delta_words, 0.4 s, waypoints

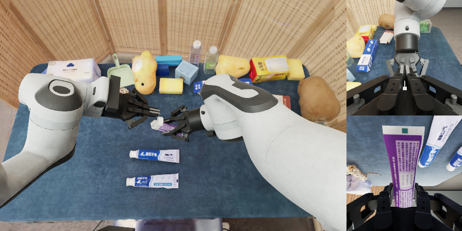R -17 698 237, -83 55 -3, 4 0 -100, 34. L -56 572 244, 86 50 3, 3 1 -100, 1. Camera 837, 1 93 38, 100 -1 0

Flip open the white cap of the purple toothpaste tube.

R right 1 up 2 away 1 tipleft 1 close 34 L left 4 down 1 near 7 tipnear 1 tipleft 2 close 1
